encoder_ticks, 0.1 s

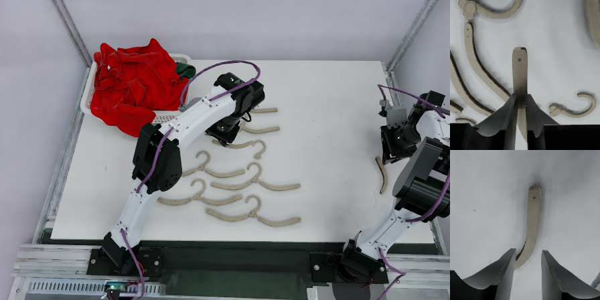R joints -27 104 76 -51 -10 -38, 315 -462 59, 23 6 -97, 20 -98 -1, 25. L joints -42 131 126 -92 -20 -113, 337 45 106, 12 34 -93, 94 -35 0, 11. Camera -156 15 947, 48 2 -87, 3 -100 -1
1739,3233,2917,1472,1938,1616,25,1574,3537,3483,998,1821,766,11

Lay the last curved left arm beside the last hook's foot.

1738,3253,2871,1540,1945,1626,24,1540,3589,3478,1007,1756,722,0
